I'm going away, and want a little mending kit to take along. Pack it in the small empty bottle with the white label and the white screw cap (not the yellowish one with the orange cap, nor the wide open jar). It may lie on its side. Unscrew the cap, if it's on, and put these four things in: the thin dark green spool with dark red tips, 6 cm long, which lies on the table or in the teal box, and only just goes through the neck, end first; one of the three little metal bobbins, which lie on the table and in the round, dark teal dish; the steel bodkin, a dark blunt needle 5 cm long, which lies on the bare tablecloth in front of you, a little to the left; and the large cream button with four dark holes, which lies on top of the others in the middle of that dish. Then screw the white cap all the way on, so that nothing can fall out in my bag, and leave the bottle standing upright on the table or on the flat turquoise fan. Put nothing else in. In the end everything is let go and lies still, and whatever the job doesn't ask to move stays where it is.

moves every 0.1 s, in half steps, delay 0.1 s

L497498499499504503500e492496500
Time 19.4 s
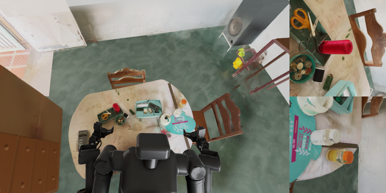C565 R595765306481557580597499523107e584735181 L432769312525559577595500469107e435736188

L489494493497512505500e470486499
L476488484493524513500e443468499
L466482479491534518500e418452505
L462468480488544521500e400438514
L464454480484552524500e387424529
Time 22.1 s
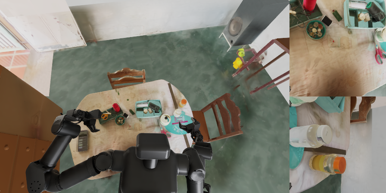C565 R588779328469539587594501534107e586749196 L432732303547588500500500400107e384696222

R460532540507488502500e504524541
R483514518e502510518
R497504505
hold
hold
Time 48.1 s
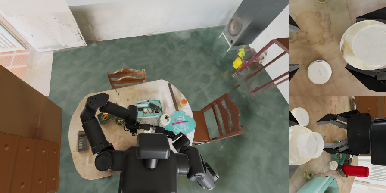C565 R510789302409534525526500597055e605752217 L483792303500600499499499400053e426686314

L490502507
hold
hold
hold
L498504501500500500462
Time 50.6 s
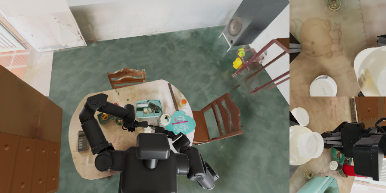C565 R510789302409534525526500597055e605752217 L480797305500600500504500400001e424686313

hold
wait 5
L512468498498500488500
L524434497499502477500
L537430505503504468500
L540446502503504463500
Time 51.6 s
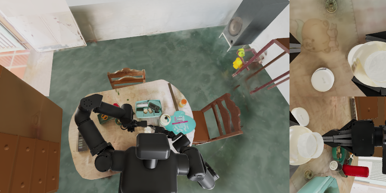C565 R510789302409534525526500597055e605752217 L483790304510599499503498400001e417683309

L539454498501502462500
L539454496499504463500
L537454499499504463500
L537454497499502463500
L537456497499502463500
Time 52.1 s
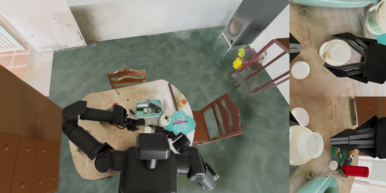C565 R510789302409534525526500597055e605752217 L494778303543590497498498400001e401684296

L537456497501502462500
L536458495499502465500
L535458491498504465500
L536458493499504463500
L534460496499502463500
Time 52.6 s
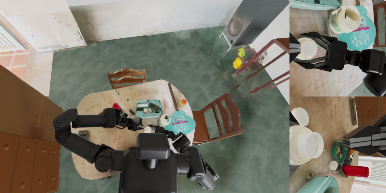C565 R510789302409534525526500597055e605752217 L504765302571570495494499400001e391690284

L534464496498502465500
L536468495498504465500
L524488497497502478500
L510508497497502490500
L508508498500502494500
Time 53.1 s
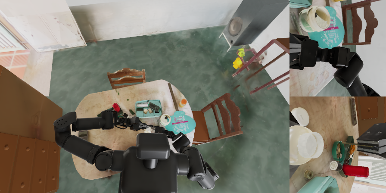C565 R510789302409534525526500597055e605752217 L512758301587549492492499400001e389695281

L508508498500502494500
L508508498500502494500
L508510498500500494500
L508508498500500494500
L508508498498502494500
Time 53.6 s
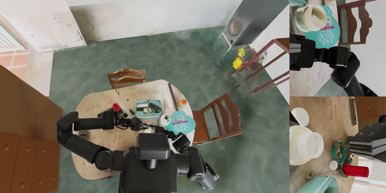C565 R510789302409534525526500597055e605752217 L514759301590543492491500400001e391697283

L506508500498502494500
L508508498500502494500
L507508496500502494500
L505508496
L504506499
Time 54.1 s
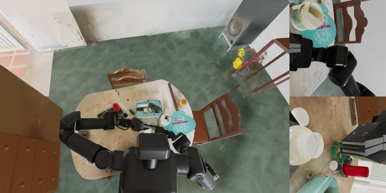C565 R510789302409534525526500597055e605752217 L515761301592538491490500400001e392699285

hold
hold
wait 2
L500504500
L500508500
L500512500
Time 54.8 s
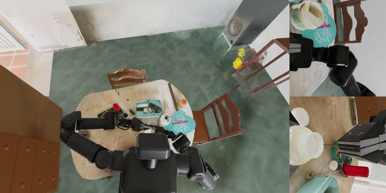C565 R510789302409534525526500597055e605752217 L516762301592538491490500400001e393700286

L500512500
L499512498
L499510498
L499506498
L500506500
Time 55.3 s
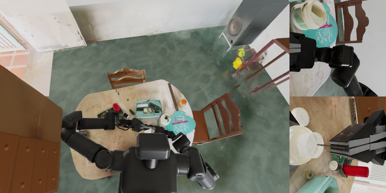C565 R510789302409534525526500597055e605752217 L516764301592538491490500400001e393701287

L500508500
L500512500
L499512498
L499510498
L499510498
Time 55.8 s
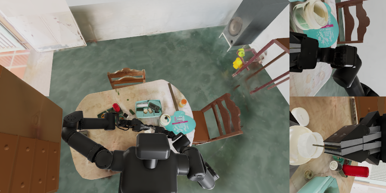C565 R510789302409534525526500597055e605752217 L515766301592538491490500400001e394702287

L500508500
L500506500
hold
hold
hold
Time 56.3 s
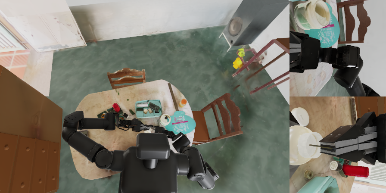C565 R510789302409534525526500597055e605752217 L515767301592538491490500400001e394703288

hold
L499500498500500500526
L499500498500500500526
L500500500500500500519
L500500500499500498505
hold
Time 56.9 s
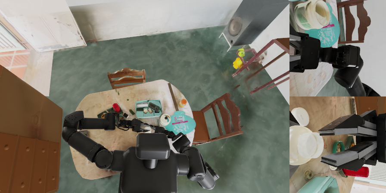C565 R510789302409534525526500597055e605752217 L515767301592538491490500400026e394702287

hold
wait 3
L478476505504504507500
L455450512506508513500
L449440524512508517500
L449448524515510521500
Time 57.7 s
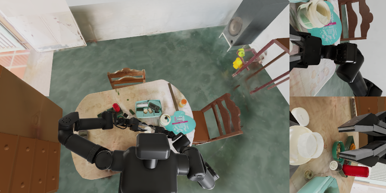C565 R510789302409534525526500597055e605752217 L509763301589544487485501401026e390698282

L449450524515510521500
L450452526515510521500
L472468519509506510500
L493484513
L499496503
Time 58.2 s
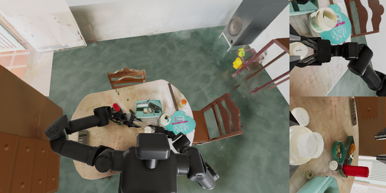C565 R510789302409534525526500597055e605752217 L499754305580558484476507403026e385692273

hold
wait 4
L497508499501502504500e501498504
L488528495506508513500e506494513
L473558494510516524500e510490524
L456580495513522536500e515486533
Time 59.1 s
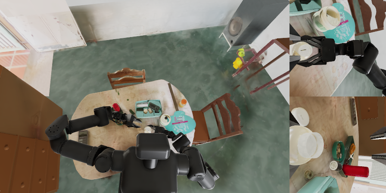C565 R510789302409534525526500597055e605752217 L496759305574566483470509405026e386690275

L437594501518526545500e518480538
L421596510521530548500e521476542
L407592523524532551500e526472542
L396580537525530555500e528470542
L395562545525526553500e526470538
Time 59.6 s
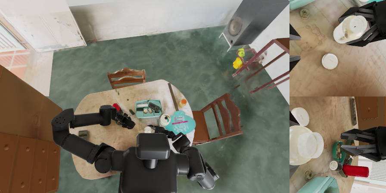C565 R510789302409534525526500597055e605752217 L477781308538591484444509418026e391686283

L403546551525524547500e525470532
L415530550521520540500e523474526
L433516540516514531500e519478519
L460508525510508518500e512486511
L484504509504504507500e506494505
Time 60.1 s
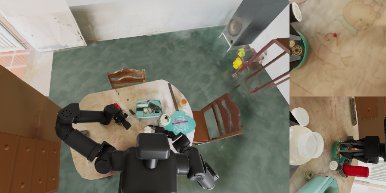C565 R510789302409534525526500597055e605752217 L457789319502600499428501430026e396680290

L495502504
hold
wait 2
L498504501
L498508501
L497510499
